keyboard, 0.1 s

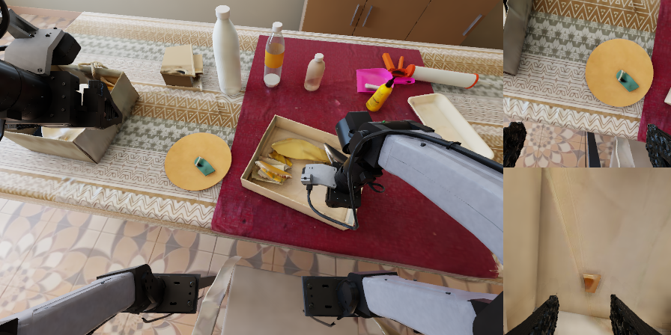R 211 506 173, 0 100 -5, 25 5 97, 44. L -274 260 232, 2 90 45, 100 -1 -2, 94. Camera 556, 0 89 46, 100 0 0

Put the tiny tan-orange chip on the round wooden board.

R> d2 f9 w1 e1 x1
